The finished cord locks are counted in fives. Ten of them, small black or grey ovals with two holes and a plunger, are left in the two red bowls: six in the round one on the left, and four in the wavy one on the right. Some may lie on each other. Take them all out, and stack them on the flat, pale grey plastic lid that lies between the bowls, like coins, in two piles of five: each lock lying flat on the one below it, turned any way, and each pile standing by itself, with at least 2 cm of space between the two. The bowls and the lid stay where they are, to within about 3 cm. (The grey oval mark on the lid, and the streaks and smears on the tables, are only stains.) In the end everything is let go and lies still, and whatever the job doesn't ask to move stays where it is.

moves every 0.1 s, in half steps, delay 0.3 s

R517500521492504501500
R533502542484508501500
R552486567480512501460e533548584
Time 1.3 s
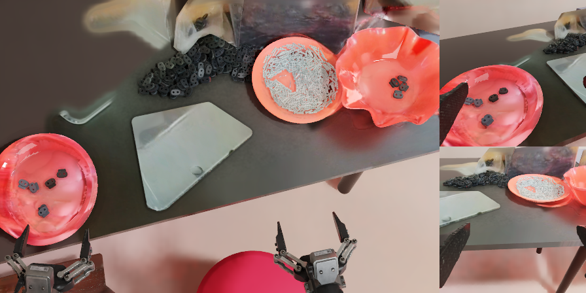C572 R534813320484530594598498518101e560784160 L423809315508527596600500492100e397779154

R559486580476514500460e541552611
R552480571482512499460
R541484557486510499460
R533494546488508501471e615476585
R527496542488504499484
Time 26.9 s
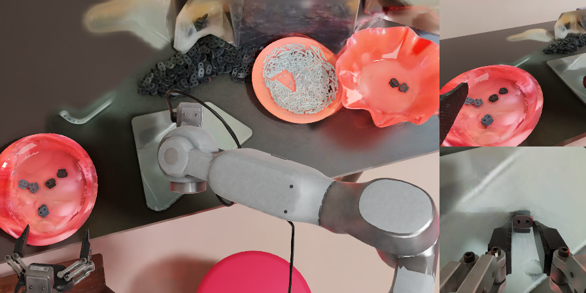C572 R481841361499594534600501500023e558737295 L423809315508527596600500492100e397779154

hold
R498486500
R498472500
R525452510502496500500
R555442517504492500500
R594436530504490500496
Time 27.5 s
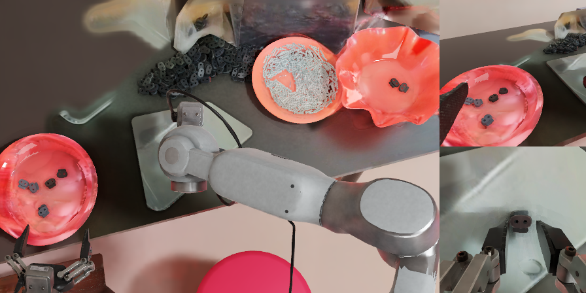C572 R481840361500594534600500500030e559737295 L423809315508527596600500492100e397779154

R610436533504486502500e599470458
R632444540506484500500e603476448
R636454541506484502500
R636468543506486502500
R640480543504488500500
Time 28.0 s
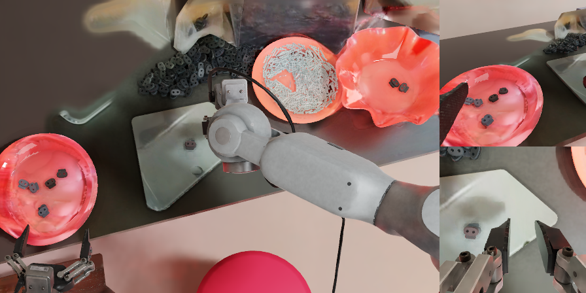C572 R502825367496593537599501510027e577728289 L423809315508527596600500492100e397779154

R640496539504488500500
R640498541504488500500
R638504537502490498500e519450481
R640498543504490496500
R638510543506490498500
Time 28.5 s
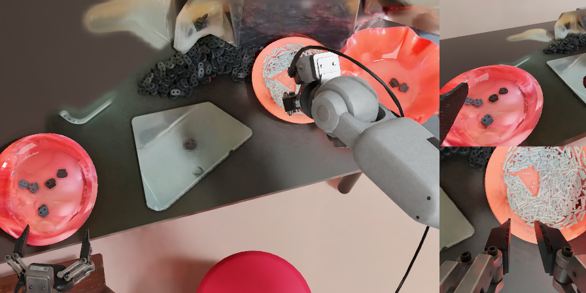C572 R535819378487591540597502526026e596723276 L423809315508527596600500492100e397779154

R638520541504492500500
R634546534502492498500
R632562538504490498500
R603570526504492498500
R589564522502496496500
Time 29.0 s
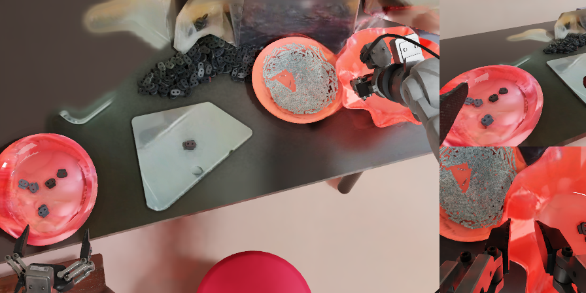C572 R567821388481589541592502538026e598719274 L423809315508527596600500492100e397779154

R553548513e462542528
R541534513502498496500
R524518506
R512508501
hold
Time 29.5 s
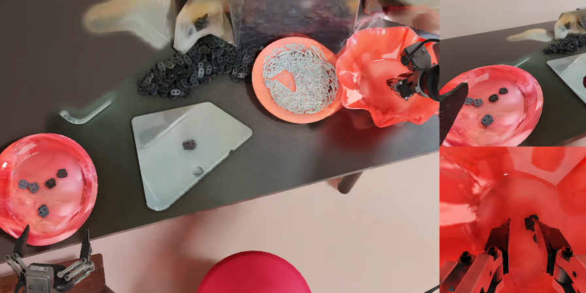C572 R586835393478588542589501545026e590729281 L423809315508527596600500492100e397779154

hold
hold
hold
hold
hold
hold
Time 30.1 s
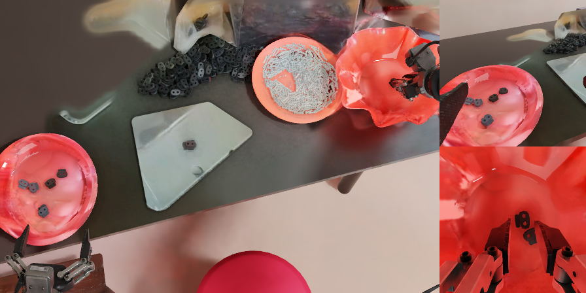C572 R588837394478588543589500545026e588731282 L423809315508527596600500492100e397779154

R496516508
R491532517
R491536511
R504528504
R510512501500504500482
R502504502500502502482
R498500502500500502488
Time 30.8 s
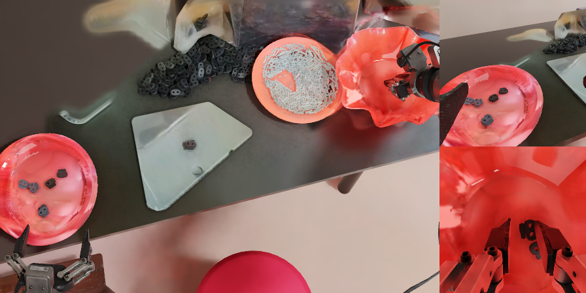C572 R586842396478588542589500546026e583736285 L423809315508527596600500492100e397779154

hold
hold
hold
R498486500500500500505
R498472500
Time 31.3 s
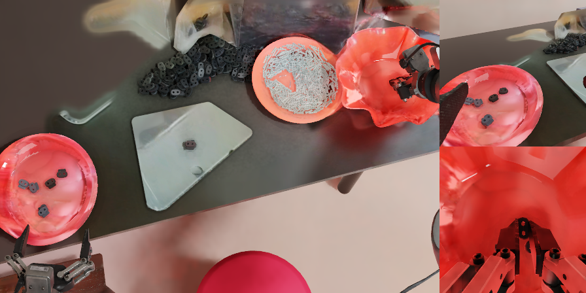C572 R587843396479588542589500545013e582737285 L423809315508527596600500492100e397779154

R480442493
R461424484
R418412473
R388412463500494502500
R361432453500492504500
R353452449500492504500
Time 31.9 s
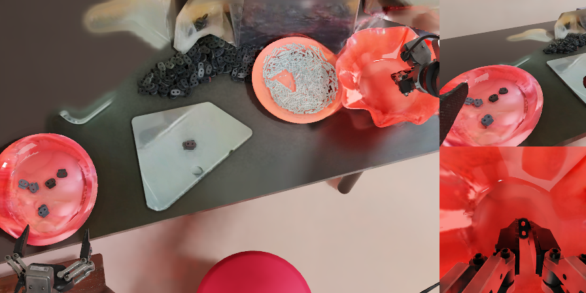C572 R584831394481588543590499543013e591726280 L423809315508527596600500492100e397779154

R347480442498492504500
R351492443500494502500
R355500441
R355500441498494502500
R355508441498494502500
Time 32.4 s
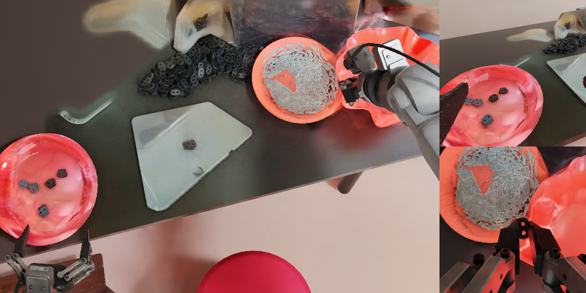C572 R552819383479588543589499545013e598716273 L423809315508527596600500492100e397779154

R355512441500494502500
R361530441500494502500e455500541
R363540443498494502500e443506549
R383554447498494498500
R393562451
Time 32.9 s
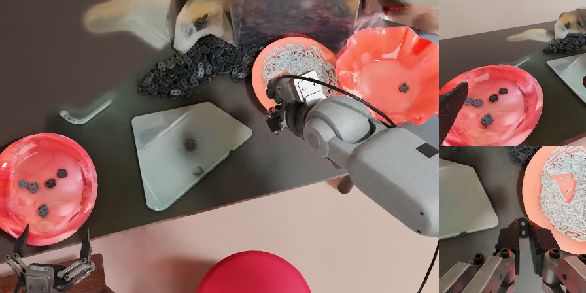C572 R518821370477588543588500547013e594718278 L423809315508527596600500492100e397779154

R410556458
R422546465
R447532479
R463524484
R486512497
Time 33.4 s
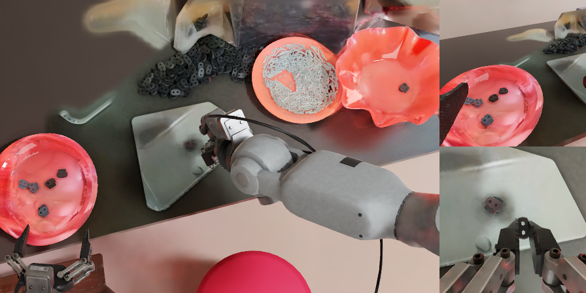C572 R492832360477588542587500549013e581723288 L423809315508527596600500492100e397779154

R494504500
hold
hold
hold
R493500512
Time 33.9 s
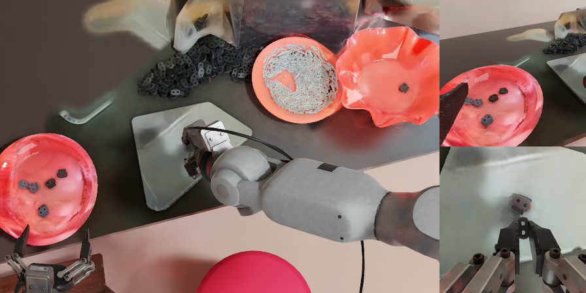C572 R484837356476588541587500550013e575727291 L423809315508527596600500492100e397779154

R487500521
R487500521
R489502519
R491506515
R491506513
R498508508e486490507
R500508504e488488507
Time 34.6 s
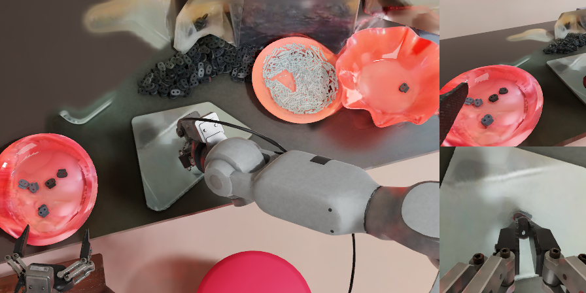C572 R481837361476588542587500549013e572727292 L423809315508527596600500492100e397779154

R504504502
hold
hold
hold
R500502500500500500514
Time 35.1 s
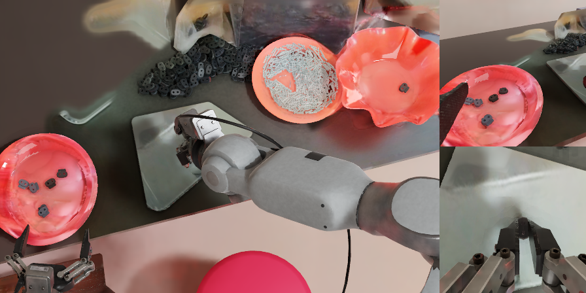C572 R480839362476588541587500549013e569726293 L423809315508527596600500492100e397779154

R500502500500500500513
R500502498500500500509
hold
hold
hold
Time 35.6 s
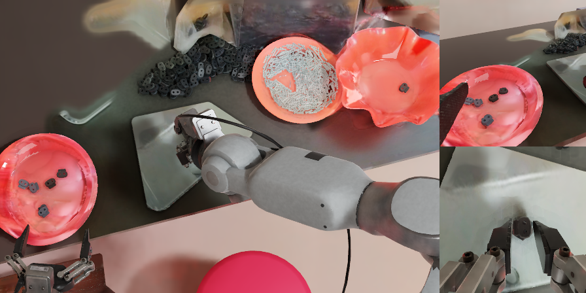C572 R480839362476588541587500549024e569726293 L423809315508527596600500492100e397779154

hold
R500486498
R500472500
R531452512498510500500
R561440520498520500500
R596436532498530500500
R614438533498534502500
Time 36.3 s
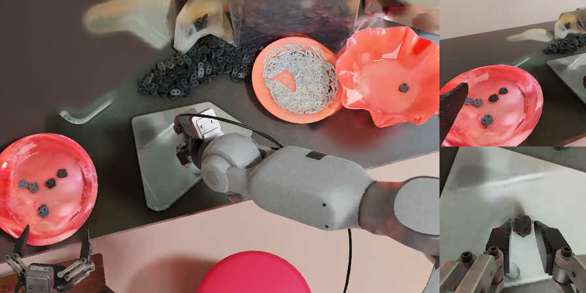C572 R481836362477588541588500548025e571724293 L423809315508527596600500492100e397779154

R628446540498538502500
R630456538496538502500
R632468540496538500500
R641476545498540500500
R641488545498538500500e536514470
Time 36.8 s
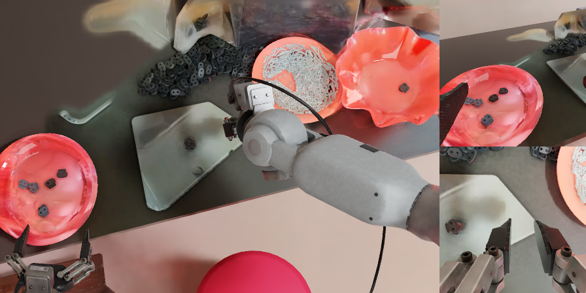C572 R509823369489590542598502521025e584718286 L423809315508527596600500492100e397779154

R644494543496540500500e530518476
R642498541496540502500
R644496543496540500500
R646506541496540500500
R644516541496540500500
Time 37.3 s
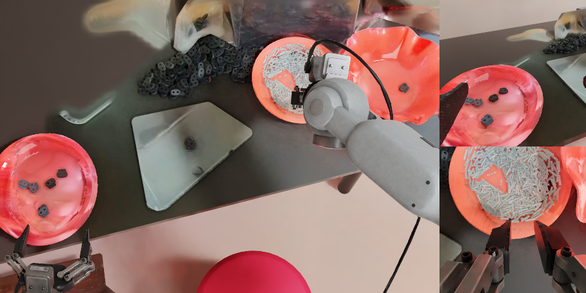C572 R543820378503592540599502486025e593718279 L423809315508527596600500492100e397779154

R632540534496540500500e487544511
R618556533496538500500e475556518
R589564524496530500500
R575558519498526500500
R551542513500518500500
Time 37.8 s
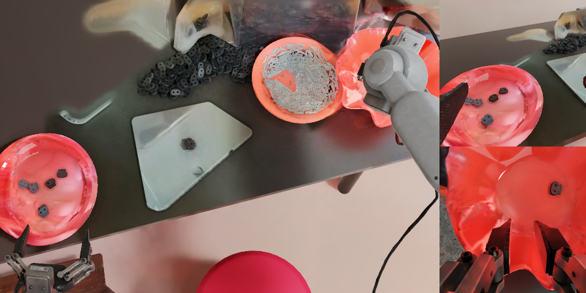C572 R577825387516593532588501453025e592723279 L423809315508527596600500492100e397779154

R539530510500510500500
R520514507
R508502502
hold
hold
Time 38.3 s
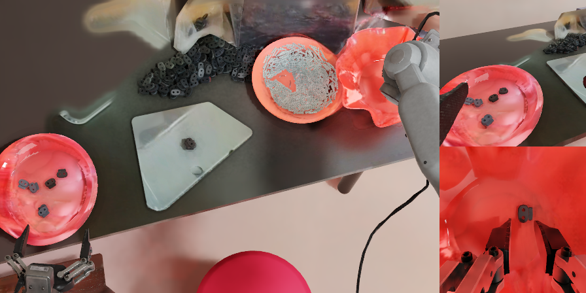C572 R591837391521594528580500440025e585732284 L423809315508527596600500492100e397779154

hold
R506514506500504500500
R511530513500506500500
R508536506
R510528501
R508514499500502500483
R504506498500502498483
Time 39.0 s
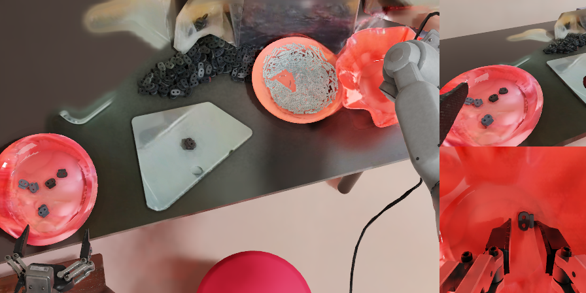C572 R592841393521594528579500438026e581735286 L423809315508527596600500492100e397779154

R502502500500500498489
hold
hold
hold
R500486500500500500505
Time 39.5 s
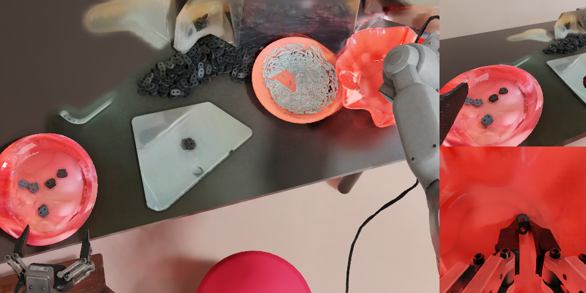C572 R593843393522594528578500437013e580736286 L423809315508527596600500492100e397779154

R500472500
R480446495500496502500e533482482
R461428490500490502500e546474475
R419416485502482504500
R397412475502478502500
R376430468502478502500
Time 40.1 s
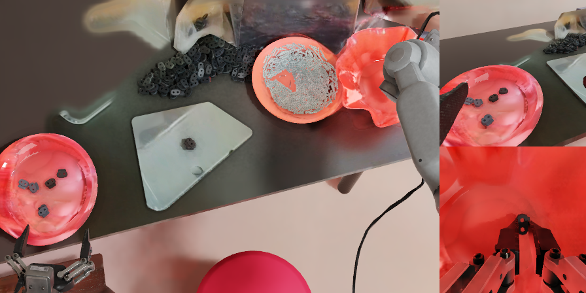C572 R592836391522594527579499438013e584734284 L423809315508527596600500492100e397779154

R368448464502478502500
R362472457500476502500e506508492
R366484458500476502500e498520498
R365498455500478502500
R364500457500478502500
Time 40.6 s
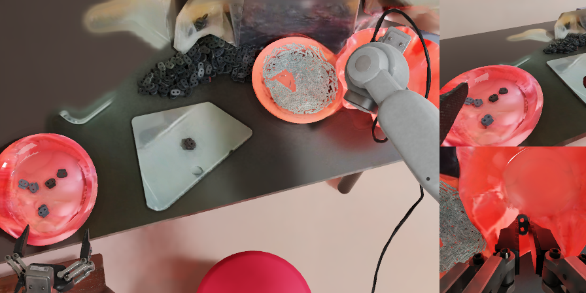C572 R566820383517594531588499453013e591727280 L423809315508527596600500492100e397779154

R360498457500478502500
R367498456500478500500
R367506454500478500500e463528522
R369514454500478500500e458536523
R371528454500480502500
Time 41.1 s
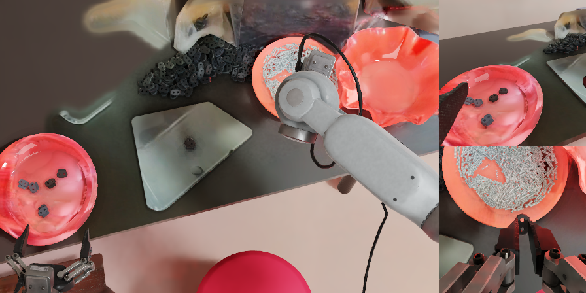C572 R533819373511594533595500470013e587730282 L423809315508527596600500492100e397779154

R372536458500480502500
R388546461500480500500
R400550462500482500500
R422546469498486500500
R433538476498488500500
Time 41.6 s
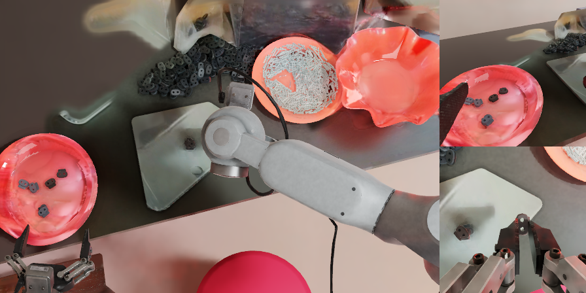C572 R500825362504594535599500489013e575737289 L423809315508527596600500492100e397779154

R457526487500494500500
R469520490500496500500
R488510497
R498504500
hold
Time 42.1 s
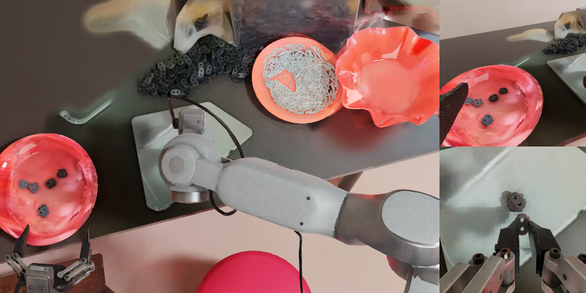C572 R482834355500594535600500500013e564742292 L423809315508527596600500492100e397779154

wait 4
R501500512
R503502522
R502500526
R500500524
R499500520
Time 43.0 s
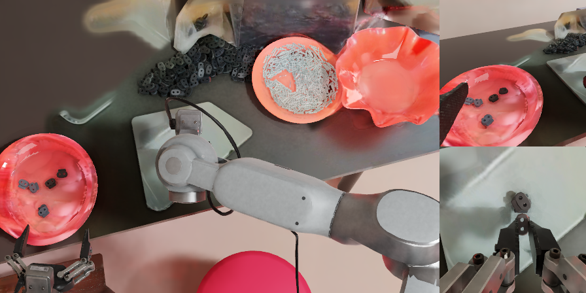C572 R481835356500594535600500500013e563743293 L423809315508527596600500492100e397779154

R499502516
R499504510
R500504504
R498504500
R496502498
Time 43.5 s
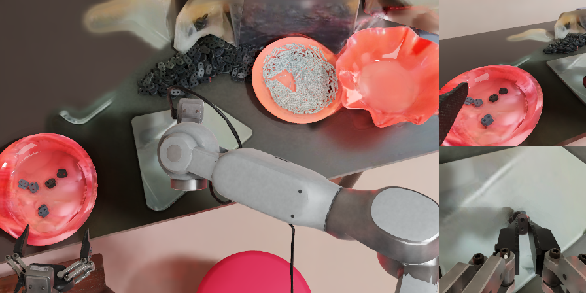C572 R482836361500594535600500500013e561743293 L423809315508527596600500492100e397779154

R496500498
R496500498
R496500498500500500514
R498500498500500500513
R500500500500500500509
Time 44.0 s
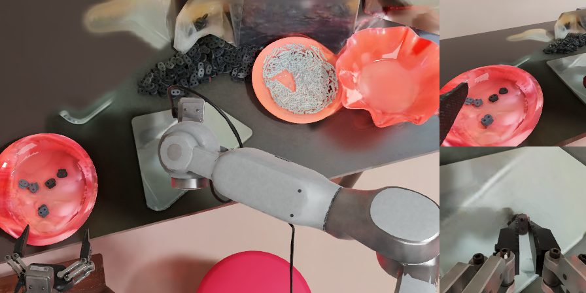C572 R482837362500594535600500500013e561743293 L423809315508527596600500492100e397779154

hold
hold
hold
hold
R500486500 L488502505486496499500
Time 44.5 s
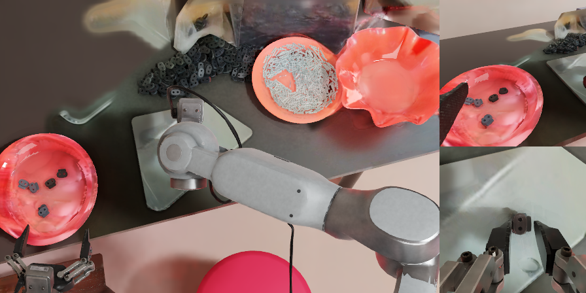C572 R482837362500594535600500500025e561742293 L423809315508527596600500492100e397780155

R500472500 L473502510470492498500
R510438497504500500500 L469486520472490498460
R524414494508500501500 L469484522474490500460
R568422478512498503500 L477492517478492499460e478528559
R605440461514498503500 L481490517484494499460e444506559
R627464450512500501500 L485500513484496501470
R616476445512498501500e620498413 L487500511484498501483
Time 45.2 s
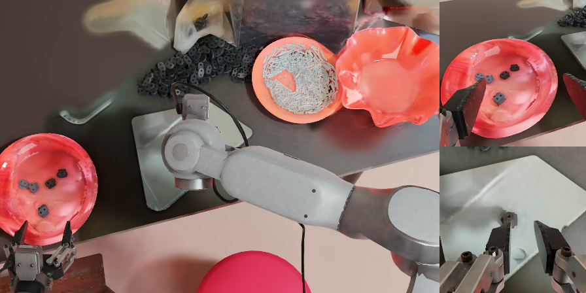C572 R487825360500592538600500500026e568738291 L417812317502552586600498500066e395785164

R601484450510498501500e600502414 L487506509482498501495e391454579
R583488455508498501500 L485508511482496503500
R558486470506498500500 L485512511480494501500
R546492475 L485514511476494500500e432456590
R523498487 L479516513474494500500e436452598
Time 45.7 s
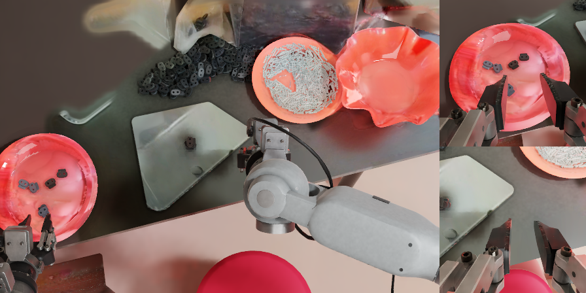C572 R517817350501587549600500499026e597734273 L413814319498566575600496505031e375780181

R508500495 L479516515474494502500
L479520515472492502500
L481524515468490500500e474466601
L477522517470490500500e478464593
L477520517474492502500
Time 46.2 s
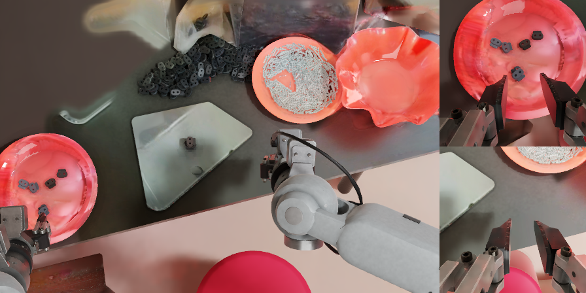C572 R525815347500587550600500500026e604733265 L410820320495583556599497513031e362772203

L487512511486496501500
L497502510e495488516
Le494488506
hold
hold
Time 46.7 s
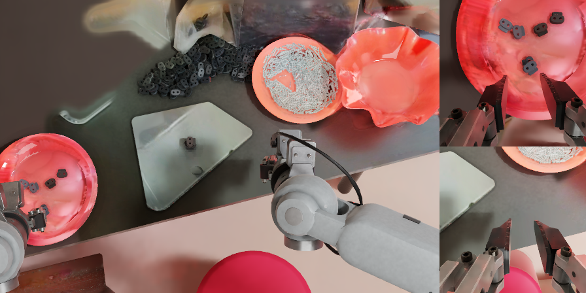C572 R525815346500587550600500500026e604733265 L406825322493593537598500519031e359767220

hold
L491506515498478500495
L484512531498456500495
L494514538500456498500e526516558
L494514534500460498500e496468566
L486512533498460500500
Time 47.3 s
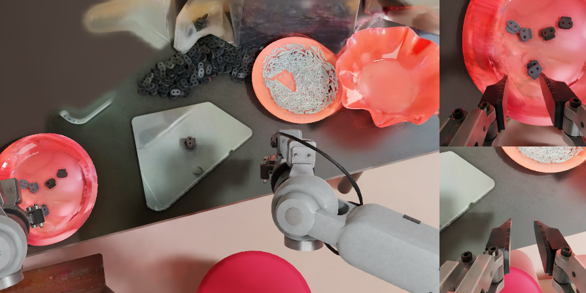C572 R525816346500587550600500500026e604733265 L404825323488593535595501530028e360767224

L480512533498460502500
L480512535498458502500
L482512535498458502500e505438578
L482514539498454502500
L481518541498452502500
